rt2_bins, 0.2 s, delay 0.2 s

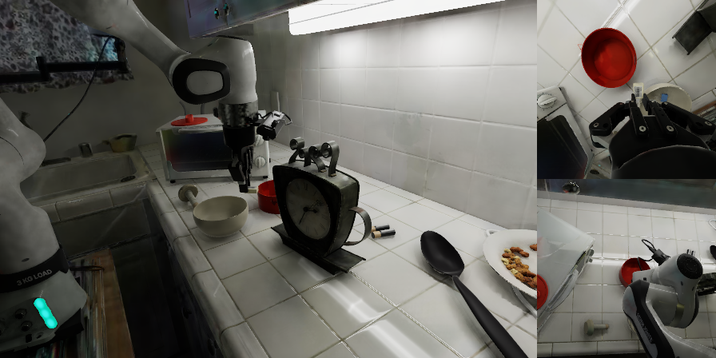R 469 -31 83, 2 7 -100, -69 -72 -6, 21. Camera 170 -694 381, 45 81 -37, 86 -51 -8

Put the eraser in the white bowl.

0 113 127 127 128 128 127 255
